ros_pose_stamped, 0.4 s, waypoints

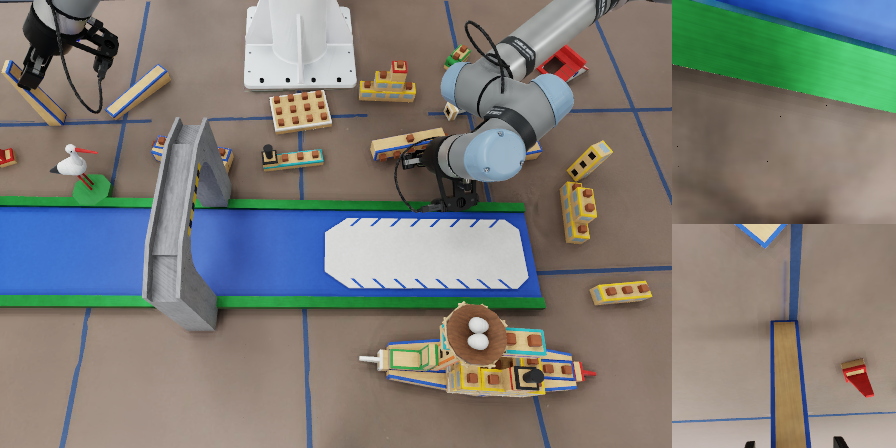R 190 -522 134, 0 -69 -72, 100 -1 1, 57. L 338 245 21, -56 -10 -82, 18 -98 0, 46. Camera 845 -9 791, -42 7 -91, 8 100 5
right_pose: {position: {x: 0.1896, y: -0.5225, z: 0.1338}, orientation: {x: 0.660, y: 0.652, z: -0.262, w: 0.264}}
right_gripper: {position: 0.0569}
left_pose: {position: {x: 0.3376, y: 0.2451, z: 0.0209}, orientation: {x: 0.950, y: 0.085, z: -0.300, w: 0.027}}
left_gripper: {position: 0.0456}

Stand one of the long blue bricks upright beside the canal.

right_gripper: {position: 0.0574}
left_pose: {position: {x: 0.3389, y: 0.2456, z: 0.0253}, orientation: {x: 0.950, y: 0.084, z: -0.300, w: 0.028}}
left_gripper: {position: 0.0059}
